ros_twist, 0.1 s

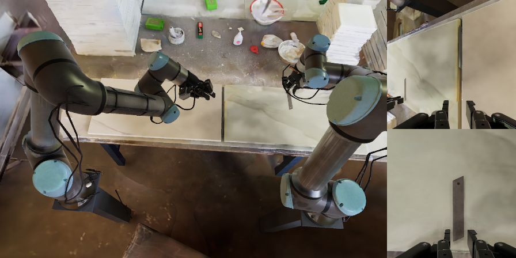R 527 -418 41, 0 0 -100, -2 100 0, 28. L 434 -32 96, 0 -71 -71, 0 71 -71, 28. Camera -198 11 1064, 43 2 -90, 6 -100 1

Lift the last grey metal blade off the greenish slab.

right_twist: {linear: {x: 0.000, y: 0.000, z: -0.015}, angular: {x: 0.00, y: 0.00, z: 0.00}}
right_gripper: {position: 0.028}
left_twist: {linear: {x: -0.008, y: -0.024, z: 0.004}, angular: {x: 0.00, y: 0.00, z: 0.00}}
left_gripper: {position: 0.028}
